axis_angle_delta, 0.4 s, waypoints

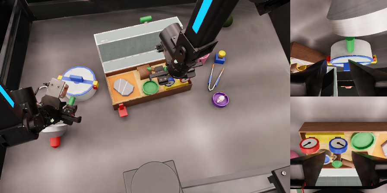R 404 -144 106, 30 2 -95, -5 100 1, 47. L 394 207 82, 57 -36 -73, 54 84 0, 38. Camera 32 38 713, 47 -11 -88, -24 -97 0

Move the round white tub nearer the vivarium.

right position: 0.0 0.0 0.0; gripper: 4.8
left position: 0.3 2.0 -1.2; rotation: 0.14 0.38 0.91 8.3; gripper: 3.8
